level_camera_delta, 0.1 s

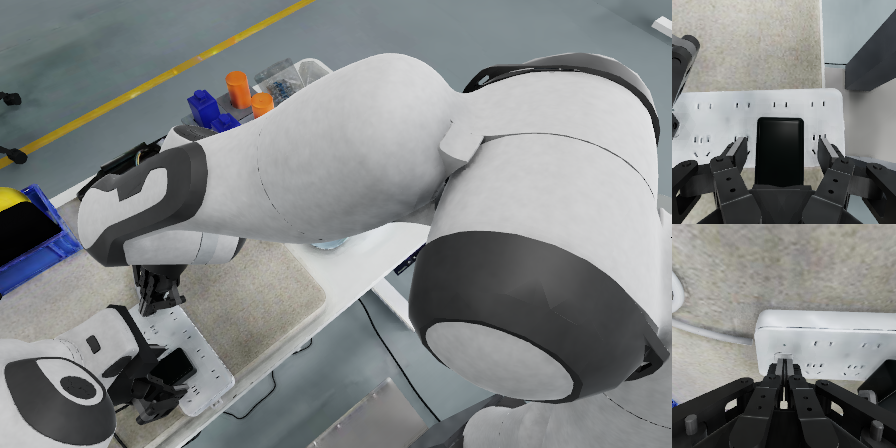R -303 681 242, -42 82 -39, 68 0 -74, 1. L -248 670 135, 30 92 24, 64 -1 -77, 64. Camera 781, 1 86 50, 100 -1 0

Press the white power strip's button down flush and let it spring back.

R499507500500500500499 L500508503499500501499
